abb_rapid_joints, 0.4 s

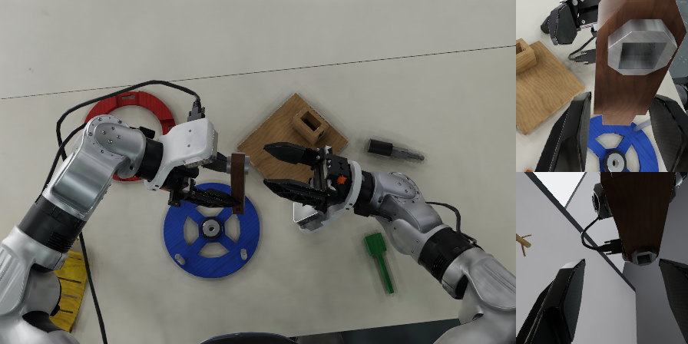R joints -47 -54 68 12 -77 18 -61, 299 -36 154, 22 92 33, -89 5 46, 52. L joints -68 50 -49 11 -49 33 -72, 279 13 138, -20 -84 -50, -97 9 24, 39. Camera 87 -5 919, 26 -2 -97, -6 -100 0
T_ROB_R: MoveAbsJ [-47.0,-54.4,67.9,11.6,-76.7,17.9,-61.4], vmax, fine, tool0;
T_ROB_R: g_MoveTo 51.5;
T_ROB_L: MoveAbsJ [-68.5,50.2,-48.6,11.4,-48.8,33.0,-71.9], vmax, fine, tool0;
T_ROB_L: g_MoveTo 39.2;

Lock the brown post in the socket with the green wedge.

T_ROB_R: MoveAbsJ [-46.9,-51.7,65.7,18.4,-54.9,-2.6,-64.3], vmax, fine, tool0;
T_ROB_R: g_MoveTo 52.8;
T_ROB_L: g_MoveTo 0.0;
